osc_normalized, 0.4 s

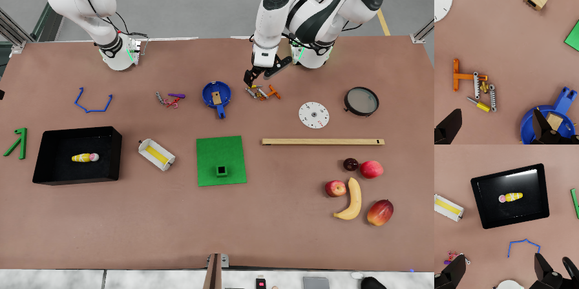R 524 -576 495, -10 1 -99, -10 -100 0, 89. L 264 189 195, -1 4 -100, 58 -81 -4, 90. Camera 819 26 939, -33 -2 -94, 0 100 -2

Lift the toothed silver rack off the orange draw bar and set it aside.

[0.000, 0.000, 0.000, 0.000, 0.000, 0.000, -1.00, -0.411, 0.060, -0.245, -0.008, -0.005, 0.160, -1.00]
